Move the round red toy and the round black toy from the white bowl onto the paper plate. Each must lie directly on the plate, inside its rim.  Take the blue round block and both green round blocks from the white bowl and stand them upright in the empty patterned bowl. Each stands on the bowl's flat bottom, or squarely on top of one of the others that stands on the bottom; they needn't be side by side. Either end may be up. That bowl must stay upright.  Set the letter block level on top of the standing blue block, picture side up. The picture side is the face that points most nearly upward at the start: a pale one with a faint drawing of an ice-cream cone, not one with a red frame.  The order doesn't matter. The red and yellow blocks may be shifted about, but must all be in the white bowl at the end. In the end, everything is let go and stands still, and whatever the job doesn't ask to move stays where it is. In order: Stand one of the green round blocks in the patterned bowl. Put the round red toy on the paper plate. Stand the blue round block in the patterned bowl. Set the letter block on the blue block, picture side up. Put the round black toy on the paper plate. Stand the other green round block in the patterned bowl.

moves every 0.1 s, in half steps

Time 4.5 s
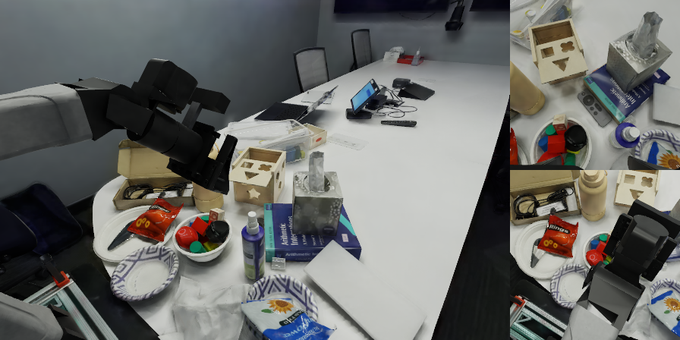C531 R477575363544571555578499438075

R486526502490490499462
R471552505480480498462
R461572504472470499475
R458590499464466500500
R462592494460464500510
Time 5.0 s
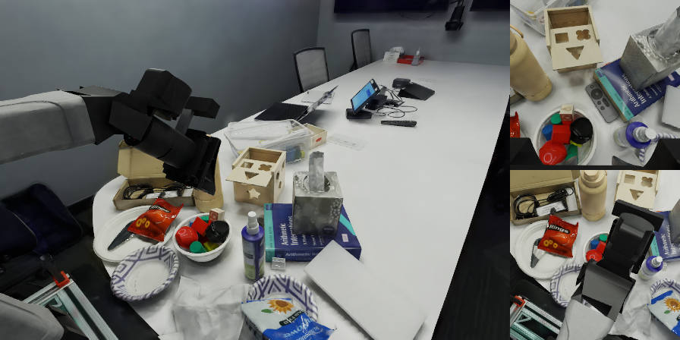C531 R472581365538575555586493450037

R464592494458462499500
R465592490458460501500
R463592486458460501500
R462596482459458504500
R458596481459456506500
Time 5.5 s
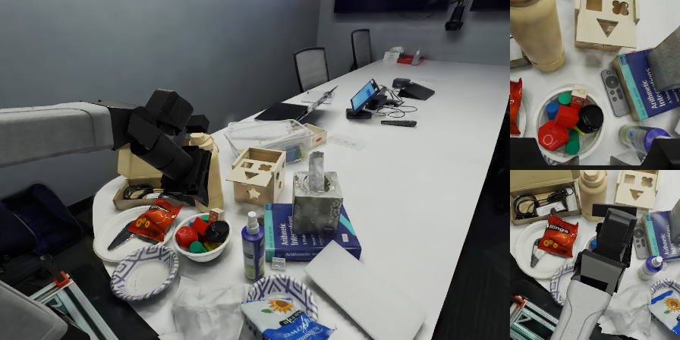C531 R466592367528583548595483474035

R458598481461454506500
R458594483463456506500
R464580482471464507500
R471570485477472508500
R479562486481480506500
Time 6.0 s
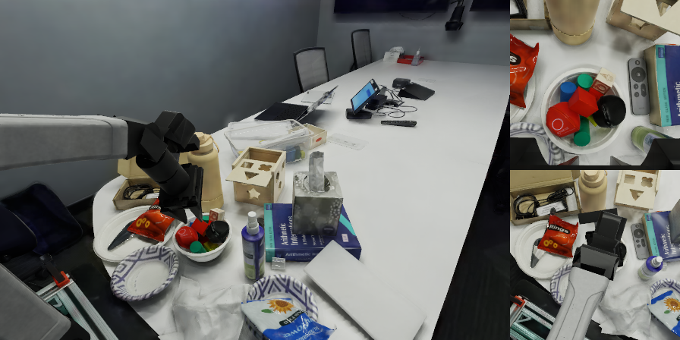C531 R461603366518590540598482497035

R483560490485482506500
R483558492487484507500
R485552492487486505500
R485548492489488505500
R485546492489490505500
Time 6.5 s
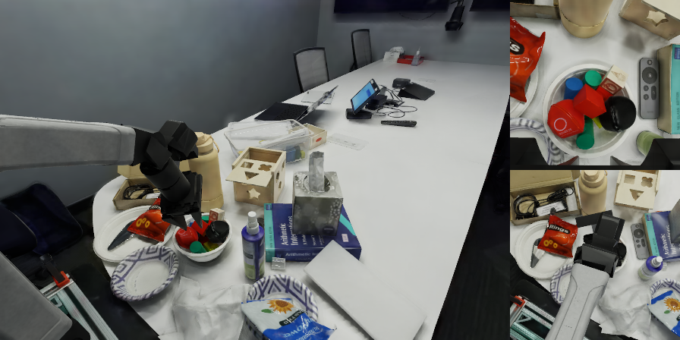C531 R460608366515591539598482504035

R485548490489490505500
R485546490489490507500
R485542490489492507500
R485536488489494505500
R487532489491496505500
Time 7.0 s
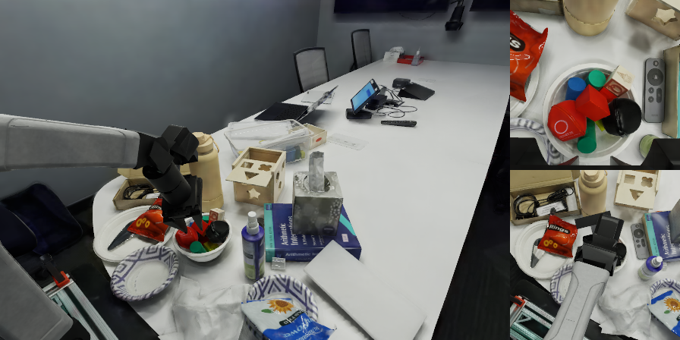C531 R460611367514592538598483507035

R487530487491496505500
R488530485491496505500
R488530485489496505500
R488526485491496505500
R491516491494498503500
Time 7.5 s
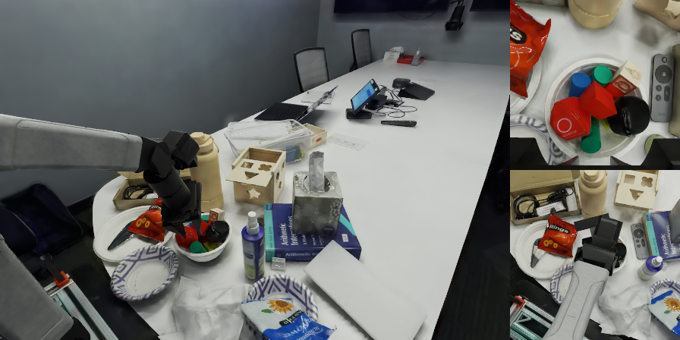C531 R458614366512593535598484508035

R494506495
hold
hold
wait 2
R502516502498498500500
R502530504496496500500
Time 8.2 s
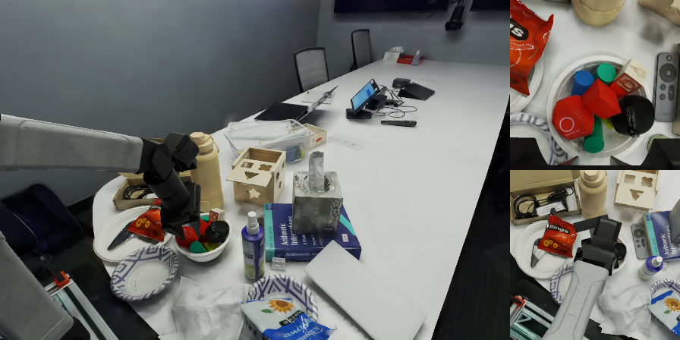C531 R458616365511593534598485509035

R503540506496494500500
R503536508498494500500
R507528511
R509520513504498496500
R509518513504498496500
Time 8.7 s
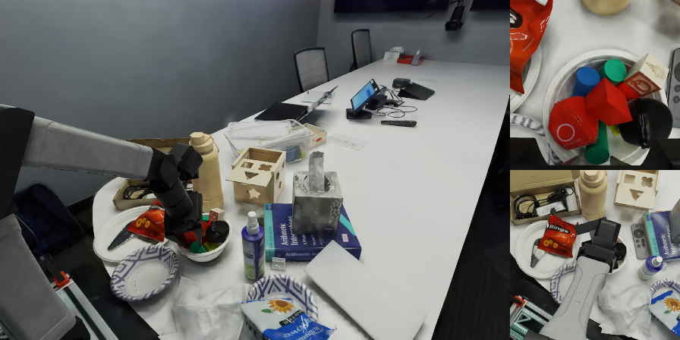C531 R458622365509595531598487512035

R507518511
R507518509
R507518509
R507514507
R507508507
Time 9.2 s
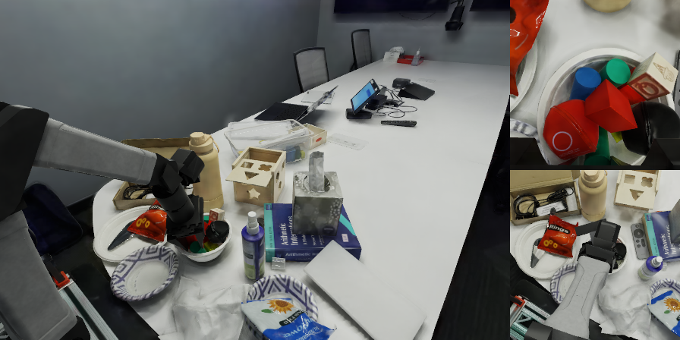C531 R458625366509595531598487513035

R505504507
R505502507
R505502507
R505500507
R506500505
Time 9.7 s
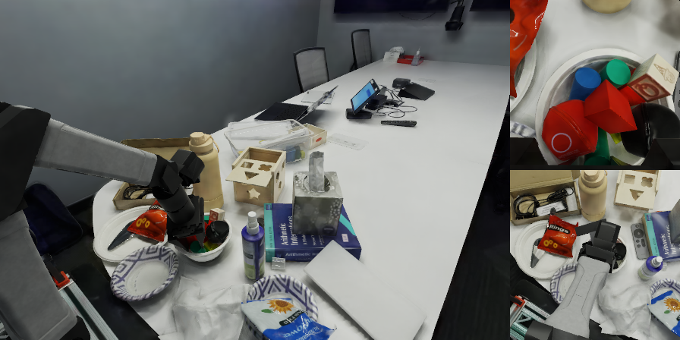C531 R458626366509594532598486513035

R504500502
hold
hold
hold
hold
R500500500500500500493
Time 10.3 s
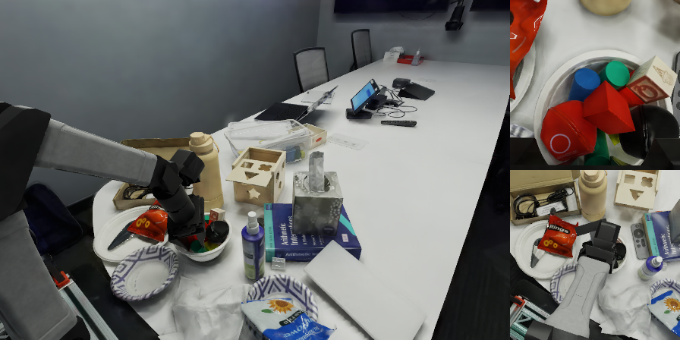C531 R459626367510594533598485513035

R500500500500500500493
R500500500500500500487
R498500498500500500487
R498500498500500500493
R500500498500500500487
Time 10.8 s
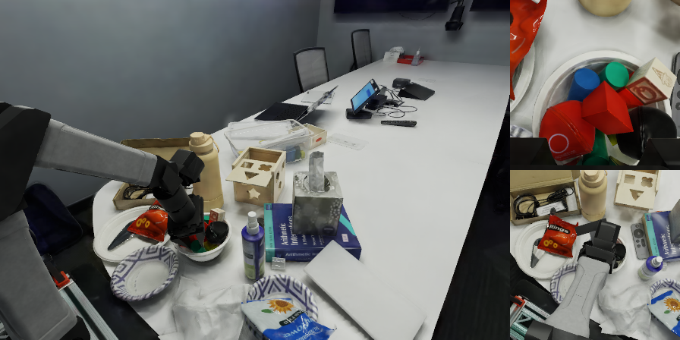C531 R459626367510594533598485513027

R500500498500500500493
R500500498500500500493
R499480494500500500493
R501462492
R502430486498504502490
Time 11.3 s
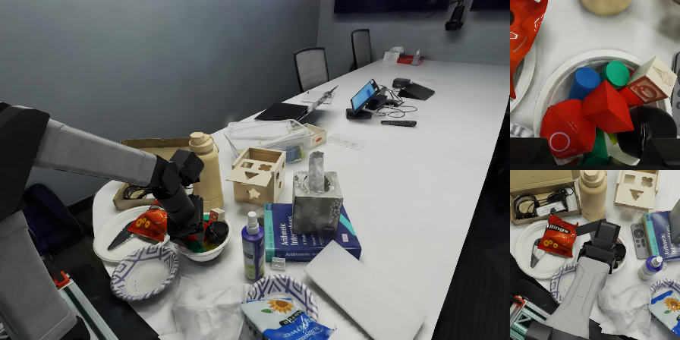C531 R458625366510594532598486513026

R502402482496508504490
R506366483493518509490
R504346478489528513490
R465364472480538518490
R421394463474542521490
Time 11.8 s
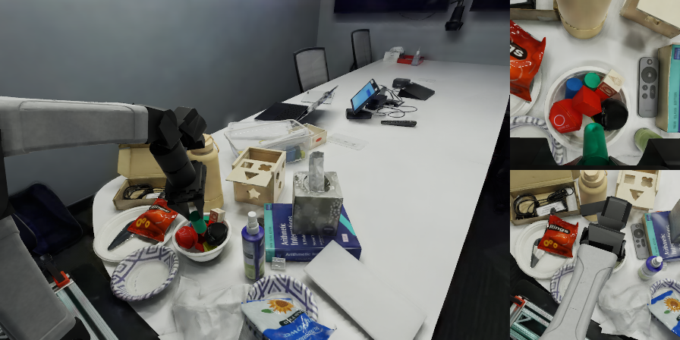C531 R460601369510595531599489502026

R391454450467542523490
R383492447465542522490
R396508453468544517490
R417526465473544511490
R429546472475542509490
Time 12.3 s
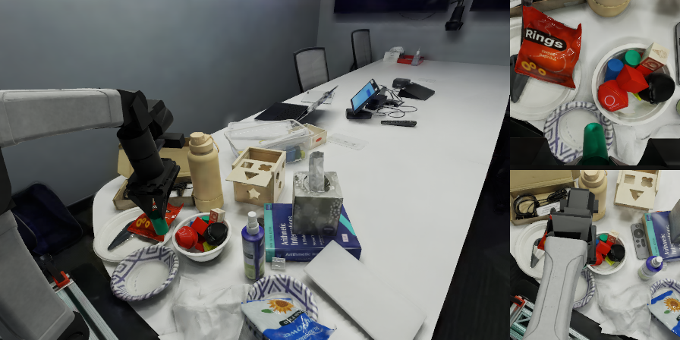C531 R440600365503599515599500484026

R440560475475540507490
R460548484481532504490
R474540495490526499490
R485536504498520498490
R489536505498516498490
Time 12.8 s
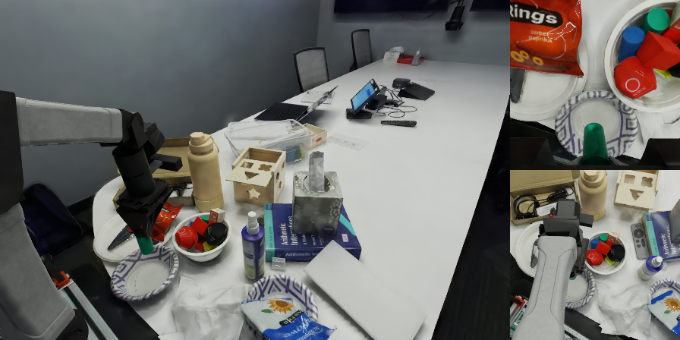C531 R432609361501600504596501471026

R491534505498512498490
R493528507500510498490
R495522510500508498490
R497518508500508498490
R497518508500506498490
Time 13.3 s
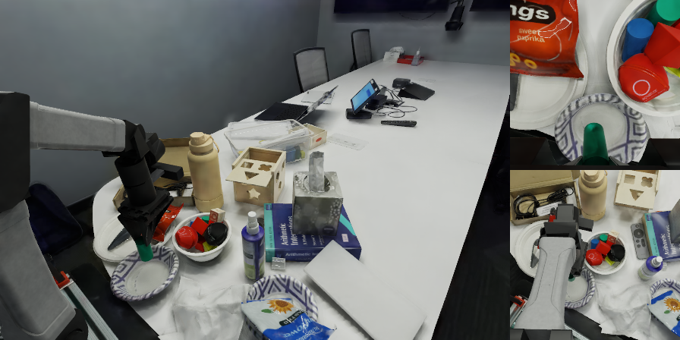C531 R431615361500600503594501466026

R496518504498506498490
R494518503498506498490
R496512504
R498506502
R502502502
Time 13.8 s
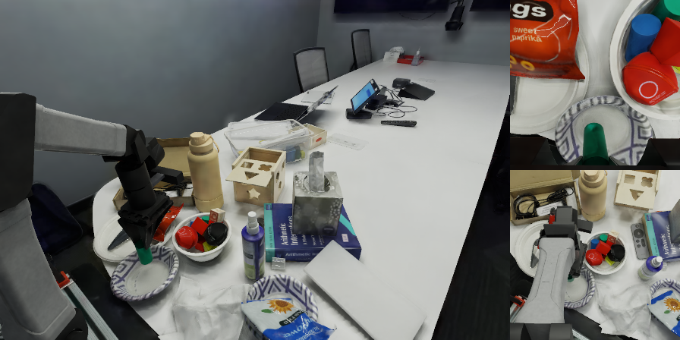C531 R430618362500600502594501465026

hold
hold
hold
hold
hold
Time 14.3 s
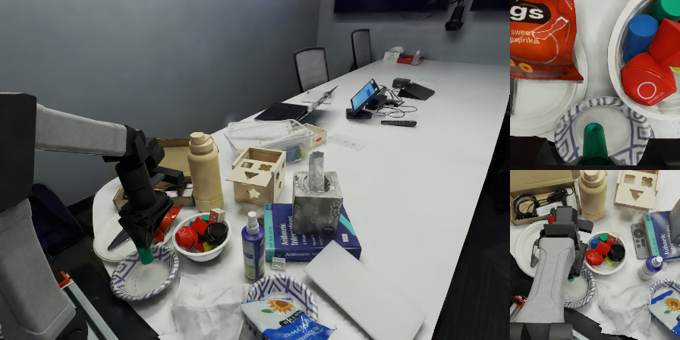C531 R430618362501600502593500464026

hold
hold
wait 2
R498512502496498498490
R496524504492498497490
R496530504490500495490
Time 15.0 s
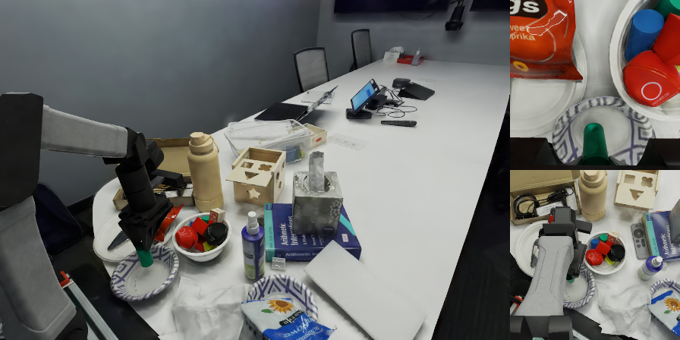C531 R429620361502600498593497464026

R497526508492500495490
R501518510
R503514512
R503514512
R503518510
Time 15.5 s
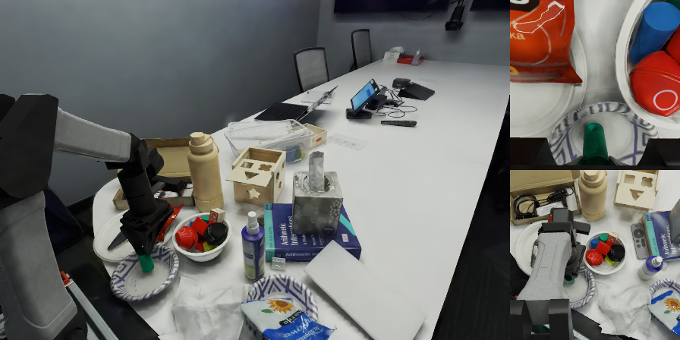C531 R429624361504600495593495464026

R501520506
R502518502
R500512500
R500506502
R500504500
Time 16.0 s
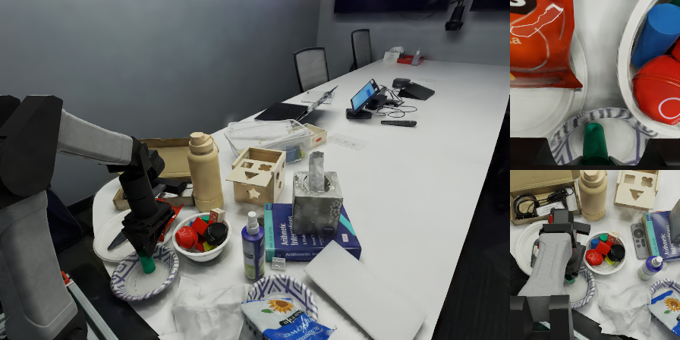C531 R429626362504600496593495464026

R500504500
R500504500
hold
hold
hold
hold
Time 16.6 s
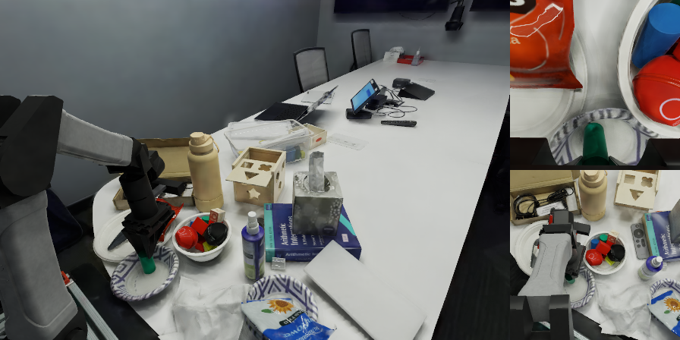C531 R429627362504600496593495464026

R500500500500500500540
R500500500500500500540
R500500500500500500535
R500500500500500500513
hold
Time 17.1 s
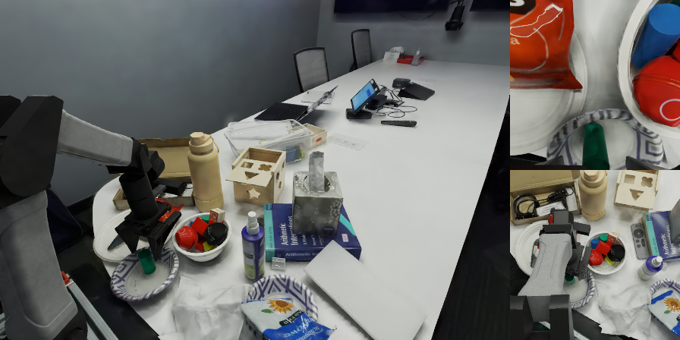C531 R429627362504600496593495464069

hold
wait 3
R504476502
R505454507
R522436516502512500500
R537426528506522501500
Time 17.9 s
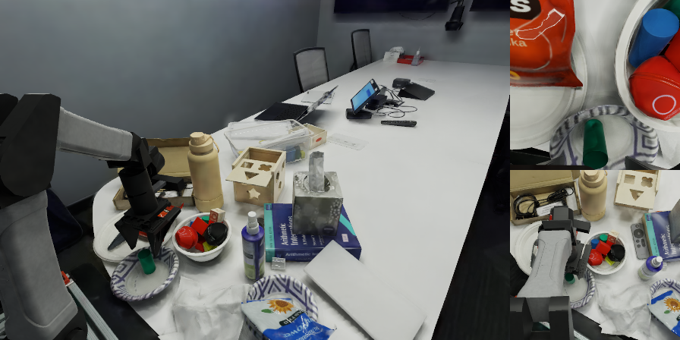C531 R429624363504600495593494464068

R549434527508536501500
R552448520506544503500
R547460513506546505500
R541466514505546507500
R538470520507548509500
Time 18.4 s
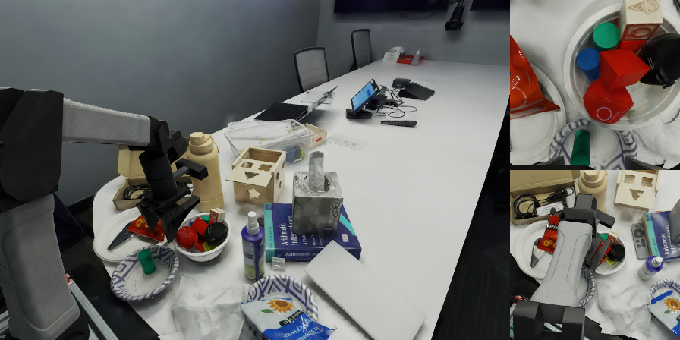C531 R441615368504600499581496441068

R538472522507548509500
R537474526509548511500
R538474524509548511500
R535476526507546511500
R533478526507542511500
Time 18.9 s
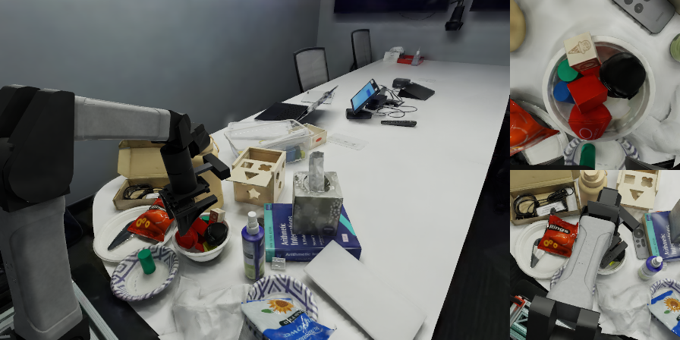C531 R451611372502600504557502418068

R528482523507536511500
R518492518505528509500
R511500513503522508500
R507504513503516508500
R508506515505514507500
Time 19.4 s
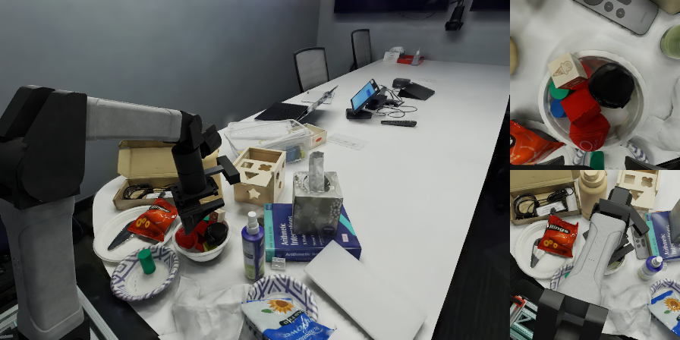C531 R455612374500600504544504410068

R512506517506514505500
R512508519508514505500
R510508517506512505500
R506504515506508505500
R505502511506504505500
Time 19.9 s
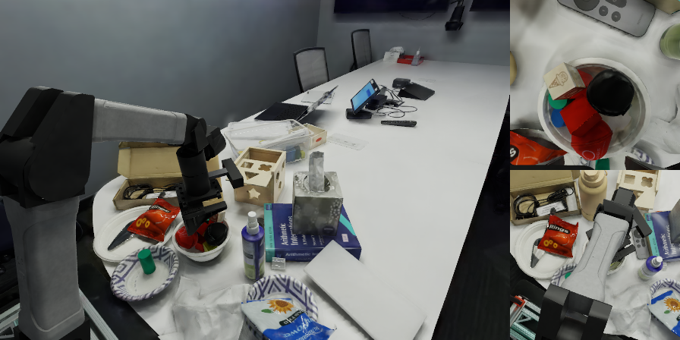C531 R456614375500600505539505408068

R503500508504504504500
R503500506504502504500
R503500506
R501498506
R501496506
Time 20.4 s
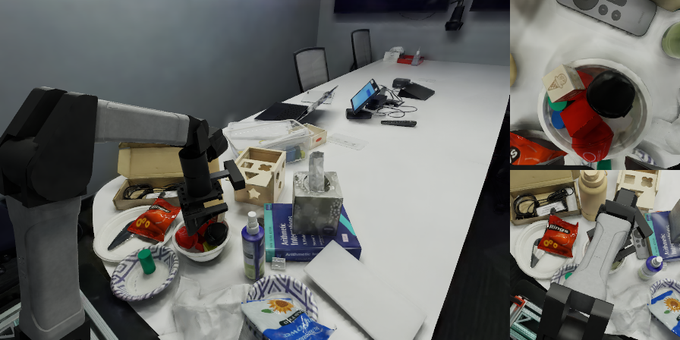C531 R457614375498600506538506408068

R501494506
R501494506
R504496504
R504496502
hold
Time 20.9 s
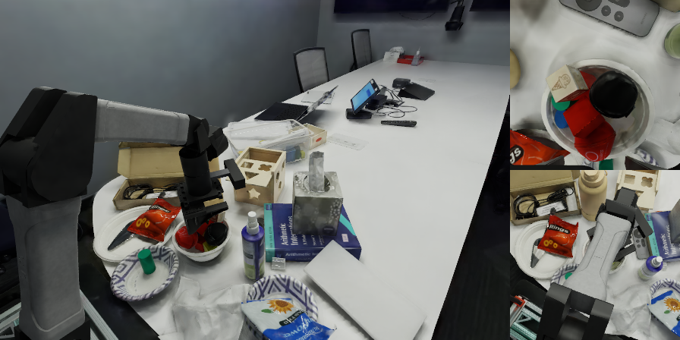C531 R457614376498600507538507408068

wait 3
R496522500500502498500
R494540501
R490552501
R488554495498502500500
R490548495
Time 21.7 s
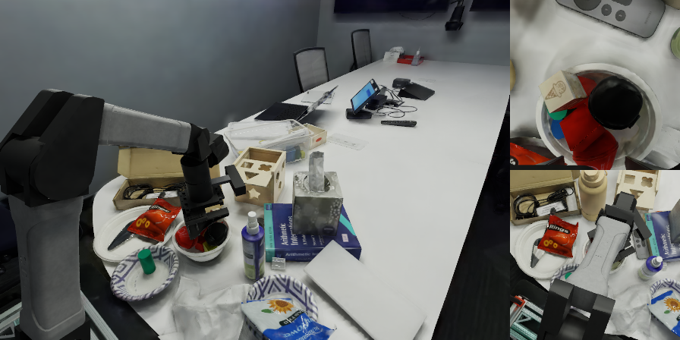C531 R457619376498600508536509407068

R488540497
R488536499
R486534497
R487534495
R485532492
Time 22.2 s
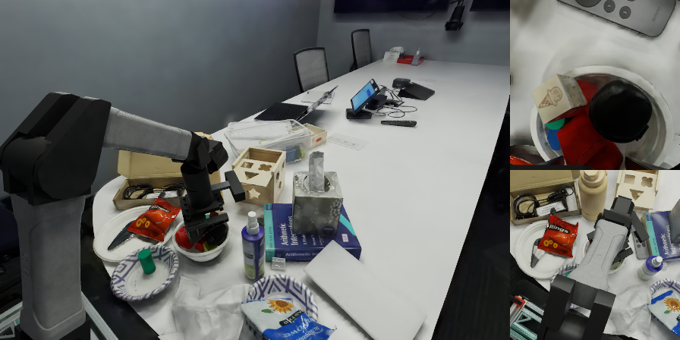C531 R456623377499600510536510407068

R485532490
R485526490
R487522489
R489518491
R489516489
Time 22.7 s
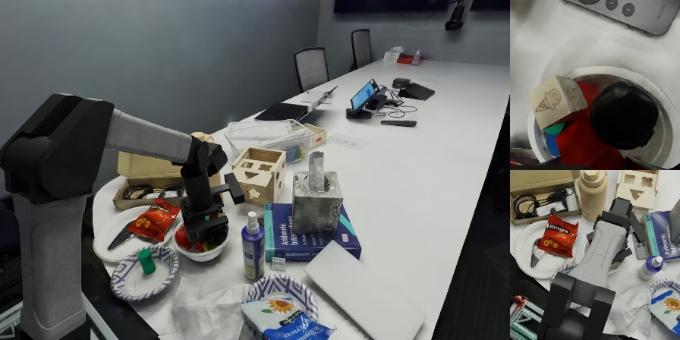C531 R456625378499599510536510407068

R487516487
R487516487
R489512489
R495506493
hold
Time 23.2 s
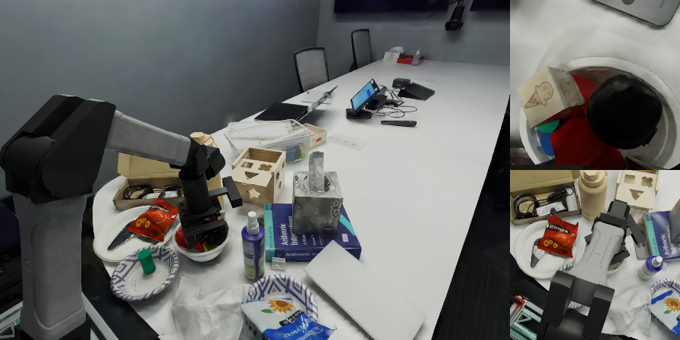C531 R454627377498600508536509407068

hold
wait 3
R502500498500502500492
R502500498500502500492
R502500498500500500483
R500500500500500500483
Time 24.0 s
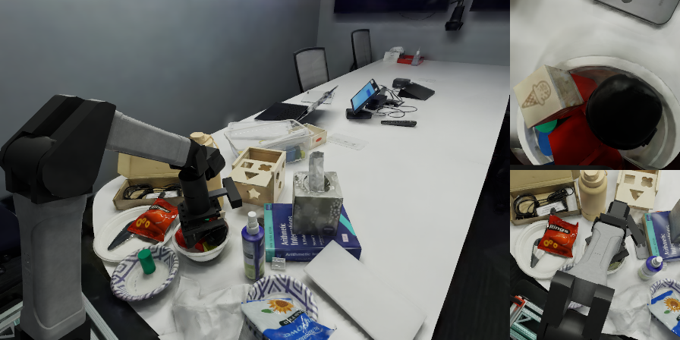C531 R454627376498600508536508407057

R500498500500500500483
R500498498500500500483
R502498498500500500492
R500498498500500500492
R507482493500500500492
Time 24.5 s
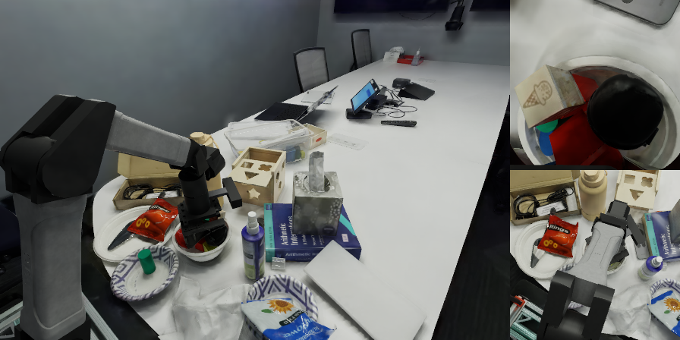C531 R454627376498600508536509407056

R513466487
R516438480
R519412472
R488406483504488498490
R456414497506476497490
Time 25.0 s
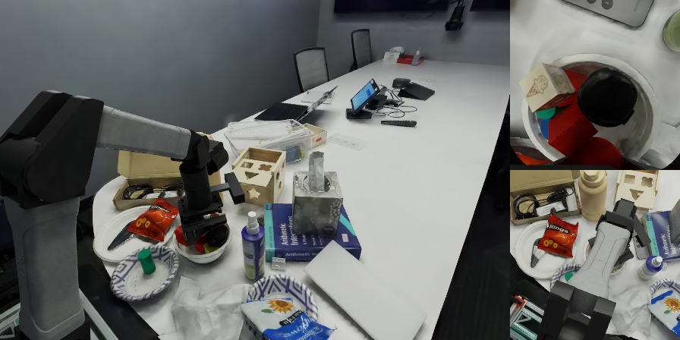C531 R456621372497600506535507406056

R431432503506470497490
R415454509504462498490
R412466513504460498490
R432474511504466498490
R430478511504464498490
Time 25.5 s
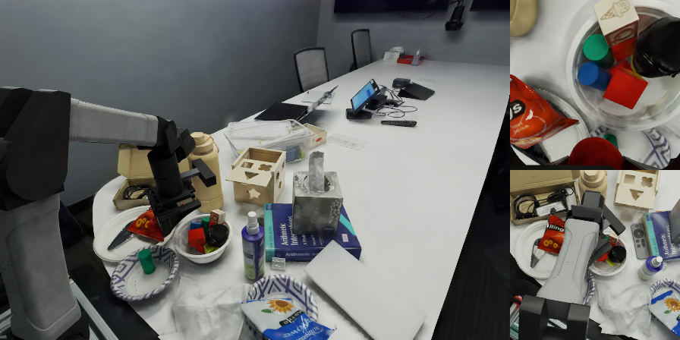C531 R438615374497600505557506418056

R428478512506460499490
R445478510506468499490
R438478513506462499490
R434480515506460499490
R450480515508468499490
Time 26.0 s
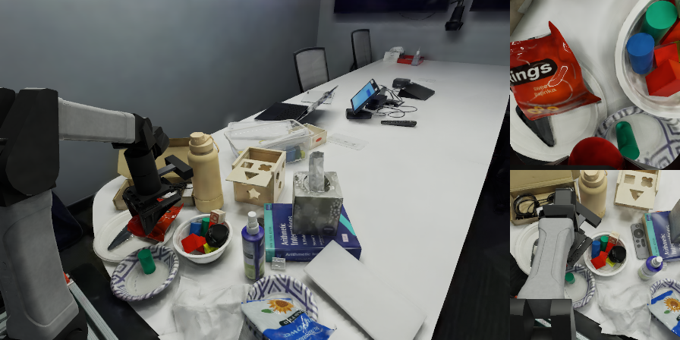C531 R426615375496600504572506431056

R440484520508464499490
R433492523508462499490
R445492524508468501490
R451520523506464501490
R463542522506462501490
